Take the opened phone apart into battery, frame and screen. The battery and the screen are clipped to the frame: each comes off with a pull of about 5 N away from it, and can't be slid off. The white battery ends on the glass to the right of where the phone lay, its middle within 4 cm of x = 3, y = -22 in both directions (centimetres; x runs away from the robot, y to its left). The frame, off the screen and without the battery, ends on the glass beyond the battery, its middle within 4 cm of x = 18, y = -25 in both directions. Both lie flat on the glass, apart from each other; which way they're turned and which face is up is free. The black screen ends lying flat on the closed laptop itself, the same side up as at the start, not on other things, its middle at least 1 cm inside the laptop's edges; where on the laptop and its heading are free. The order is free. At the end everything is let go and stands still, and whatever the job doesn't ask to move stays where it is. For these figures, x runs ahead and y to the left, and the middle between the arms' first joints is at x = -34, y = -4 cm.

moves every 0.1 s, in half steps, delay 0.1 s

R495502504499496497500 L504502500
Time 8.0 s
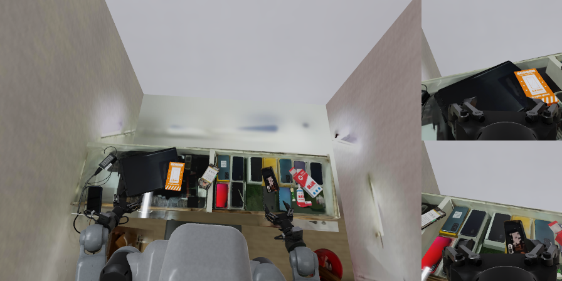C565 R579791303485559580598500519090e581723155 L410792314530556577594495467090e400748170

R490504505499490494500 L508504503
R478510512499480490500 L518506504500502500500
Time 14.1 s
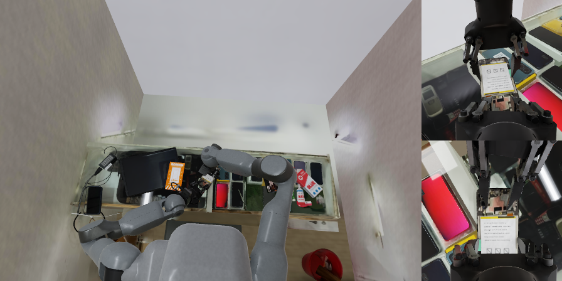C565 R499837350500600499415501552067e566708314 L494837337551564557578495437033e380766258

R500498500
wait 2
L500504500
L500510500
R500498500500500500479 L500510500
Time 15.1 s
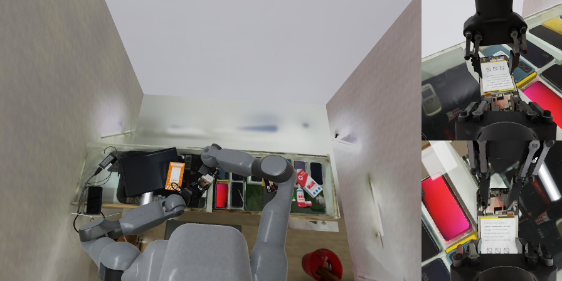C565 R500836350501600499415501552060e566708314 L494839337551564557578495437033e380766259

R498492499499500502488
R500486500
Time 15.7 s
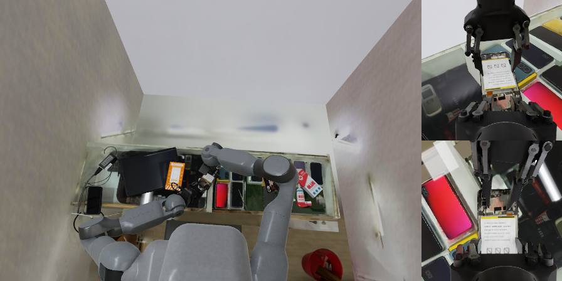C565 R500833350500600498415501552060e568707313 L494838337551564558578495437033e380764261

R498492503
hold
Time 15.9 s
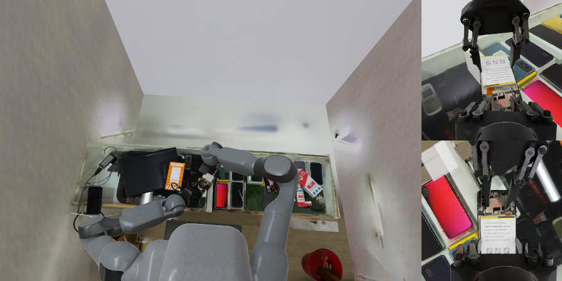C565 R499832350500600498415501552060e568706313 L494839337551564557578495437033e379764261

hold
hold
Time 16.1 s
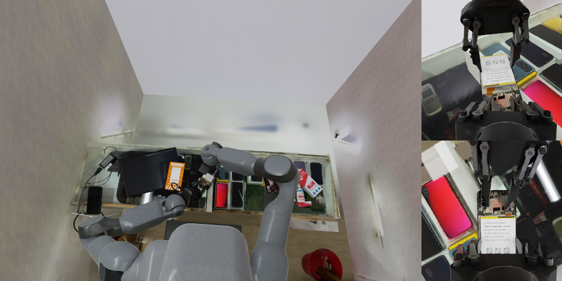C565 R499832350500600498415501552060e568706313 L494839337551564557578495437033e379764262

hold
hold
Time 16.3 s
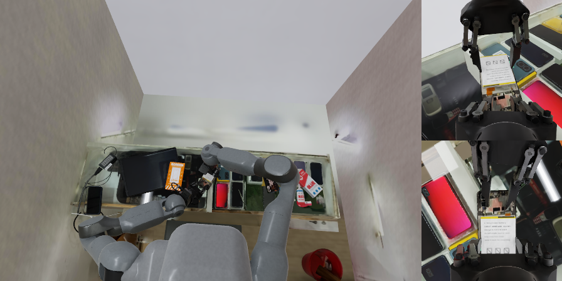C565 R499832350500600498415501552060e568706313 L494839337551564557578495437033e379764262

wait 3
R507496493500496500490 L500494500
R514494485500492500490 L498490499
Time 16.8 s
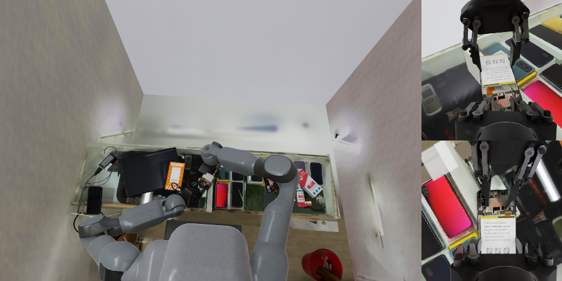C565 R500831350500600498414501551060e569706313 L494839337550564557578495437033e379764262

R534490464500482500490 L500474496504500498500
R550486449500474500490 L500460496506498494500
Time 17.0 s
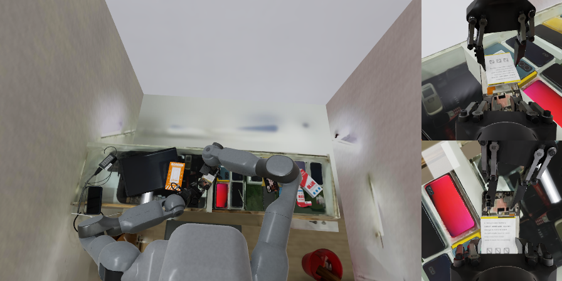C565 R502830347500600498411501546060e572704312 L493837337550564558578495437033e378763262

R570492428500464500490 L497448489511498490512
R583500415500458500490 L495440485515498488512e470478479
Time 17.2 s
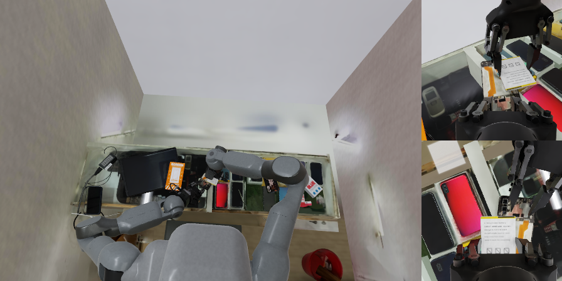C565 R508829341500600499406500534060e578701309 L493832336552560561578495438036e376761260

R592506404498456499490 L490448478521496485522
R592508404498456499490 L492458471526496481516
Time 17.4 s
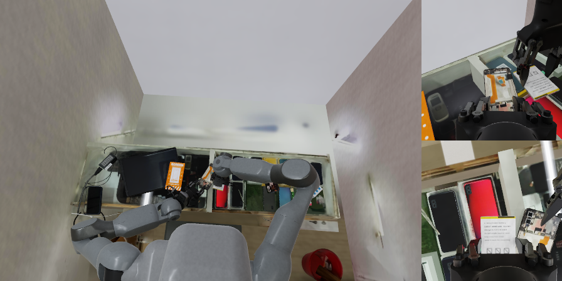C565 R517830331501600499401501517060e586698305 L492825336554551567579496439048e373759257

R580510416497462501490 L490472463524496480523
R571512424497468501490 L487472468524494480516
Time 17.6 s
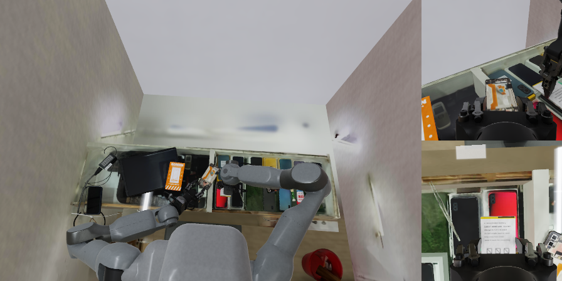C565 R526831323501600499400501502060e592696301 L491822333556540572580496440061e370758253

R542524455500482500490 L486474473523494481520
R516536477 L487482475519496484512
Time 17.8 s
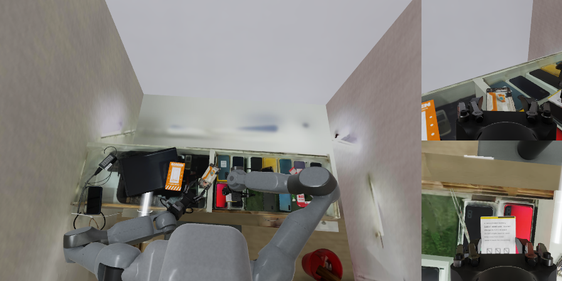C565 R531833318501600500400501494060e596696298 L490818331557529577581496442074e369757250

R501532491 L490486482515498488513
R500522493 L491490485512498491508
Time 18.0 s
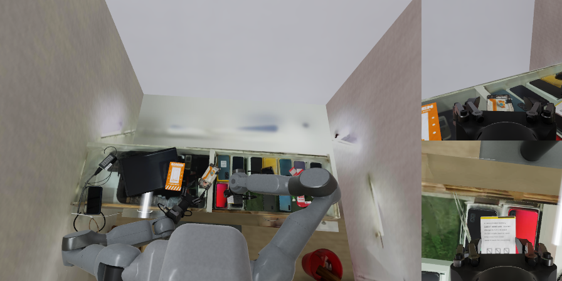C565 R531836318501600499400501494060e596697298 L489816329557521579582495442082e369757247

R498512496499498502514 L495492490509498494507e501506479
R498506496499498502514 L498500492e503506483
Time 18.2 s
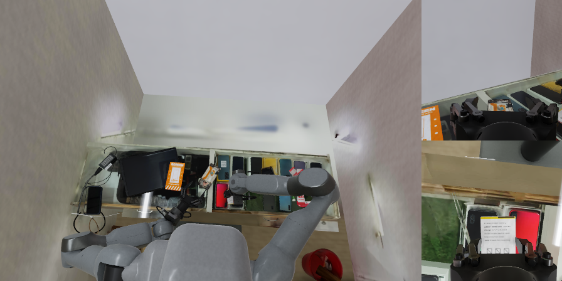C565 R531837318501600499400501493061e596698298 L488815328557517580582495443087e368757246

R499504494498500499511 L501496498
R499502494 L502494501
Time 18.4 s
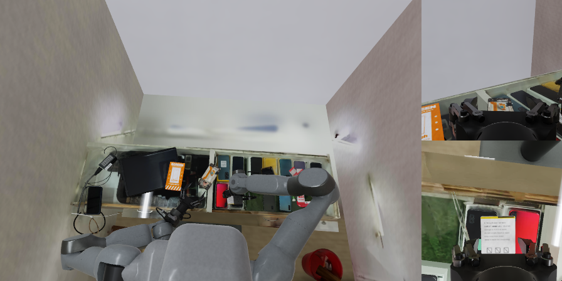C565 R531837317501600499400501493072e595698298 L487815328557517580582495443088e368758245

R498502496 L503496499
L503496499
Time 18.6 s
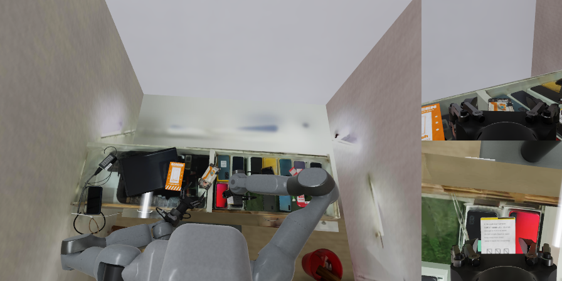C565 R531838317501600499400501493072e595698299 L487815328557517580582495443088e368758245

L503496499
L503496499
hold
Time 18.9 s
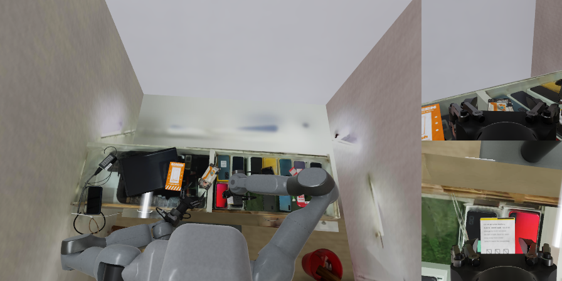C565 R531838317501600499400501493072e595698299 L488815328557517580582495443088e368758244

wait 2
R502488501
R502476501
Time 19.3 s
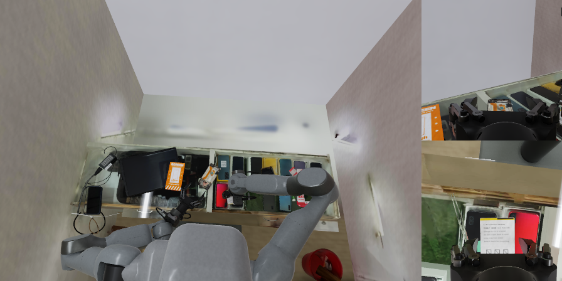C565 R531837317501600498400501494072e595697299 L488815328557517580582495443088e368758244

R484454511502508501500
R466442524502516501500
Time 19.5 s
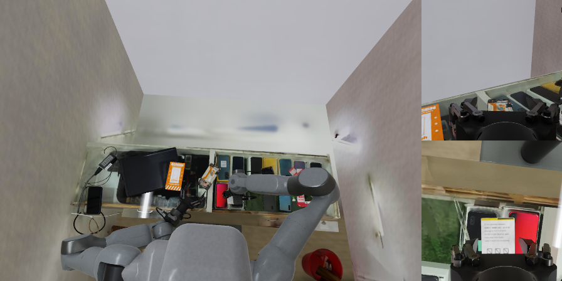C565 R530834317502600498400502496072e595696298 L488815328557517580582495443088e368758244

R426458551502534501507
R396482570502548501507
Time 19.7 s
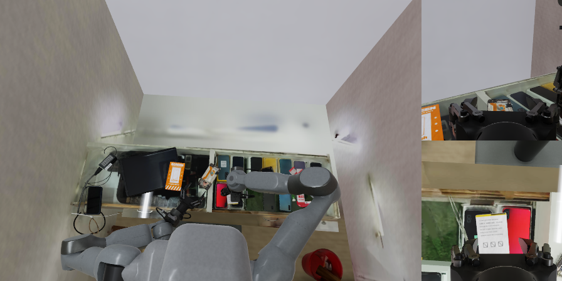C565 R525829321501600498400502510074e592695301 L488815328557517580582495443088e368758244

R380496576502548501508
R380500572502548501500
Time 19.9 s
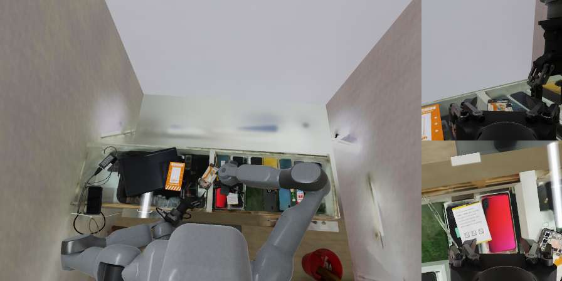C565 R514828329501600498404501529079e584698306 L488815328557517580582495443088e368758244

R394506561502540501500
R407512551499530502500
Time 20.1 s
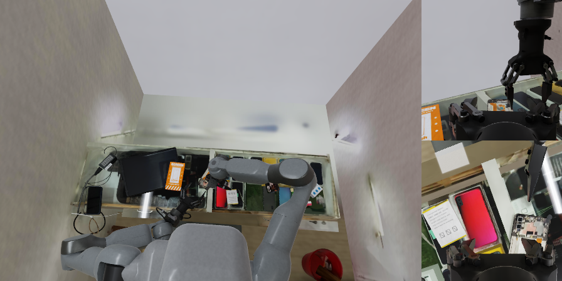C565 R503828336501600499410501544081e576702310 L488815328557517580582495443088e368758244

R437512534499518502500
R459508521502510501500
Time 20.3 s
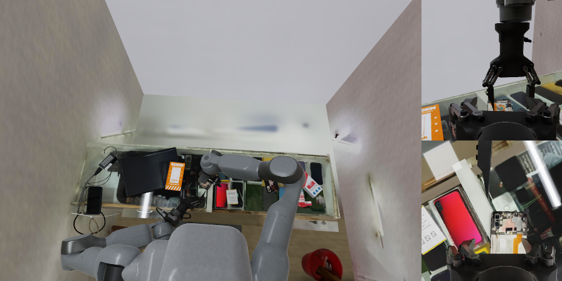C565 R496830340500600498414501551081e570704312 L488815328557517580582495443088e368758244

R483504508
R492500502
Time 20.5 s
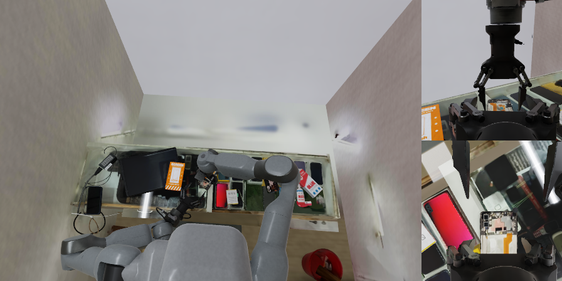C565 R494830341500600499415500552081e568705313 L488815328557517580582495443088e368758244

hold
hold
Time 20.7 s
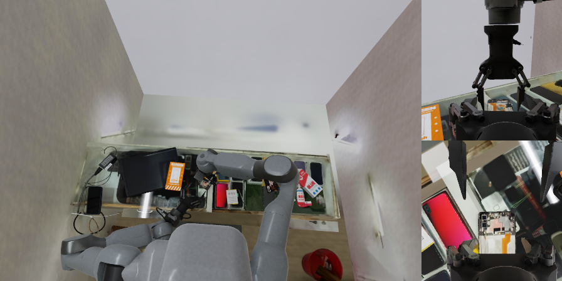C565 R494830341500600499415500552081e568706313 L488815328557517580582495443088e368758244

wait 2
R499508497
R497518493
R498532492
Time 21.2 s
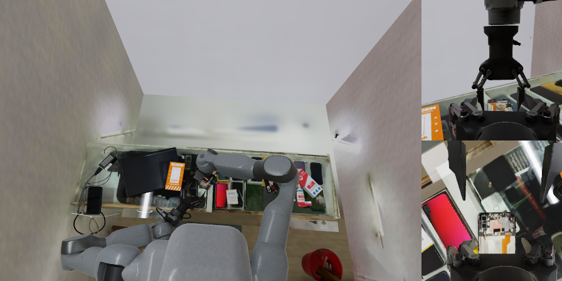C565 R494832341500600499415500552081e568707313 L488815328557517580582495443088e368758244

R498540492
R501532494
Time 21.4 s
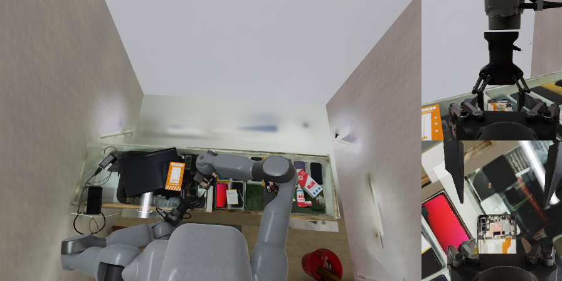C565 R494835340500600499415500552081e567709313 L488815328557517580582495443088e368758244

R499522497
R499510502e502518497
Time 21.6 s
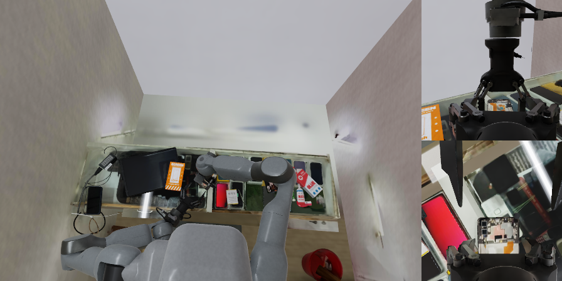C565 R494837340500600499415501552081e566710313 L488815328557517580582495443088e368758244

R500504500e504514498
R501500498500500500473
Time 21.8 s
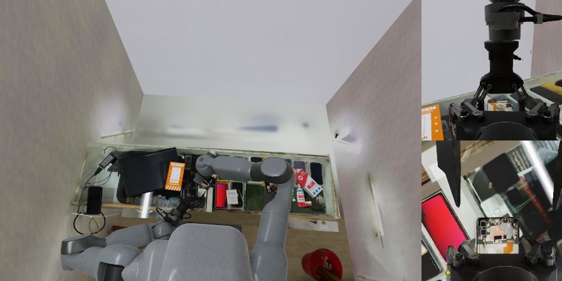C565 R493838340500600499415500552081e566711313 L488815328557517580582495443088e368758244

R503500502500500500473
R502500501500500500481
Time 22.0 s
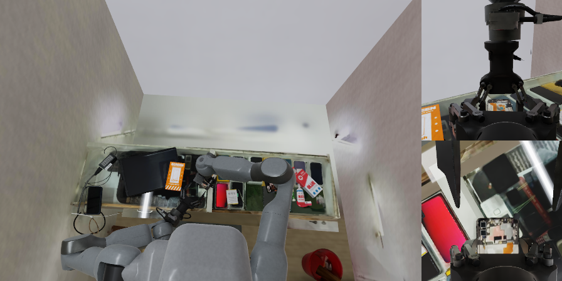C565 R493838340500600499415501552070e567712313 L488815328557517580582495443088e368758244

R502500501500500500486
R502500501500500500486
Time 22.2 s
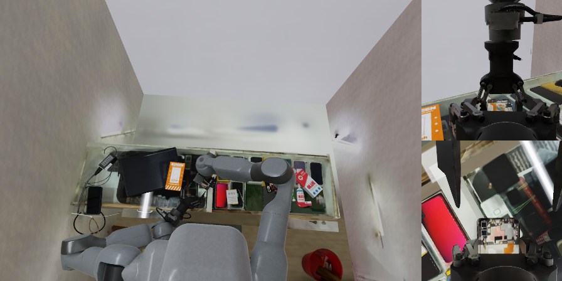C565 R494838340500600499415501552070e567712313 L488815328557517580582495443088e368758244

R502500501500500500485
R500490500497500501490
R500480500
R500456504491502506490
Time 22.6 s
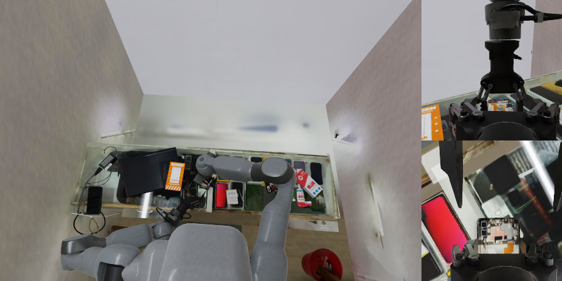C565 R494837339500600497415501552070e567711313 L488815328557517580582495443088e368758244

R499436502484502511490
R501430510475506517490
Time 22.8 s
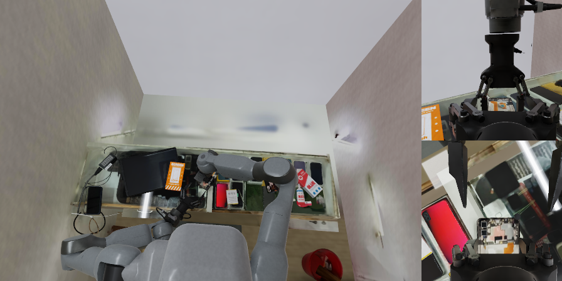C565 R493831338496599490414502552070e570709312 L488815328557517580582495443088e368758244

R500436512467508522490
R504448517471510520490
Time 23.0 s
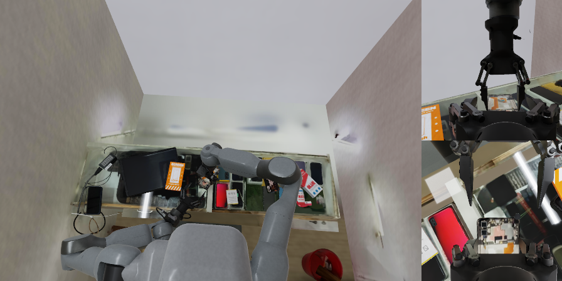C565 R493824338488597478415502553070e573708311 L488815328557517580582495443088e368758244

R503460514475508517490
R501474506481504512490
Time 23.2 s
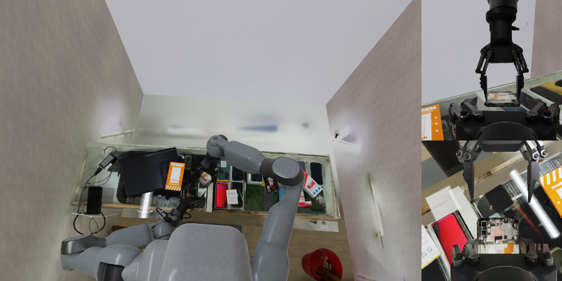C565 R493820338481593469416501555070e574709311 L488815328557517580582495443088e368758244

R500486507489504507490
R496492502
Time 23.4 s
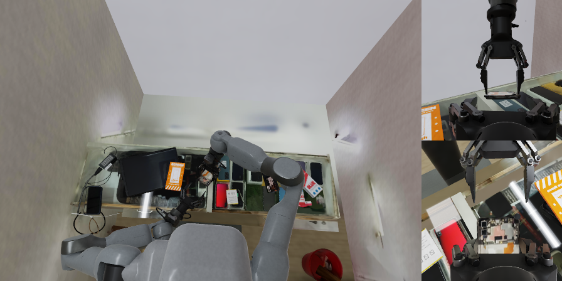C565 R494818339478591465417502556070e574710310 L488815328557517580582495443088e368758244

Re496492502
Re496490502
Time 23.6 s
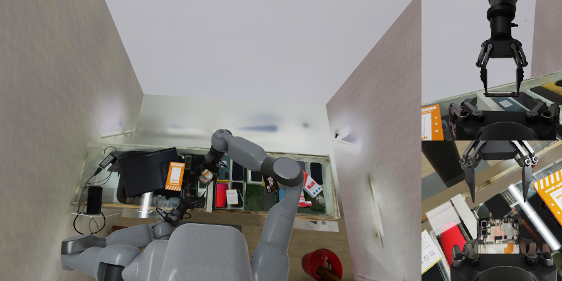C565 R494818339478591464417502556070e574710311 L488815328557517580582495443088e368758244

hold
R496498502
